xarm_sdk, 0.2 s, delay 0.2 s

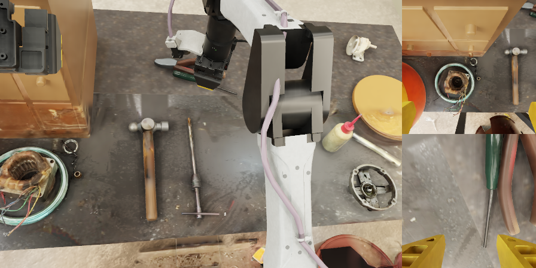R 491 -154 80, 5 -1 -100, 94 -34 5, 44. L 278 159 380, 47 1 -88, 2 -100 0, 94. Camera 1 -4 702, 47 -16 -87, -8 -99 14
right.set_servo_cartesian([490.9, -154.4, 80.5, 177.2, -0.5, 69.9])
right.set_gripper_position(394)
left.set_servo_cartesian([277.6, 158.7, 380.1, -179.8, -28.1, 0.9])
left.set_gripper_position(850)

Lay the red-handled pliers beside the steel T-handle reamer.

right.set_servo_cartesian([527.1, -163.9, 86.4, 175.4, -0.4, 83.4])
right.set_gripper_position(404)
left.set_servo_cartesian([277.6, 158.8, 380.3, -179.8, -28.1, 0.9])
